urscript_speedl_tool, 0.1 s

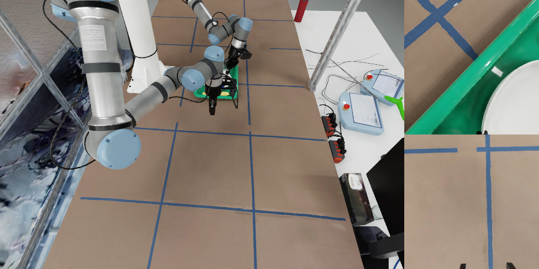R 37 823 745, 0 100 -1, -10 -1 -100, 47. L 146 952 1178, -28 93 -23, -71 -37 -60, 3. Camera 982, -1 81 59, 100 2 0

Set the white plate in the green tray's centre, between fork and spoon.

speedl(in_tool([0.000, 0.000, 0.000, 0.00, 0.00, 0.00]), a=5) # right
rq_move(120) # right
speedl(in_tool([-0.002, -0.002, -0.003, 0.00, 0.00, 0.00]), a=5) # left
rq_move(248) # left
